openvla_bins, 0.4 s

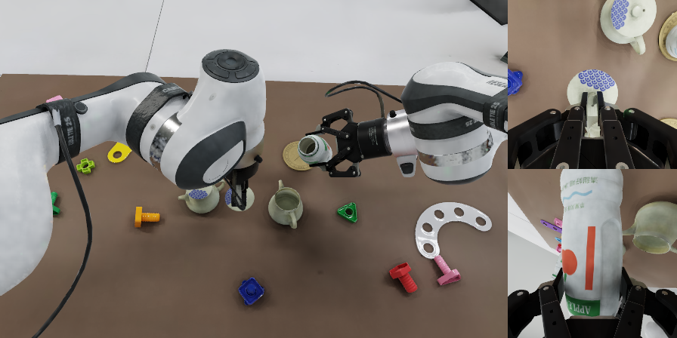R 127 -41 716, -80 13 58, 10 99 -8, 65. L -29 50 681, 0 51 86, -3 -86 51, 13. Camera 762, 0 -51 -86

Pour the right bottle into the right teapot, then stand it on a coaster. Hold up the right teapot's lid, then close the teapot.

128 128 128 128 128 128 71 128 128 128 128 128 128 0
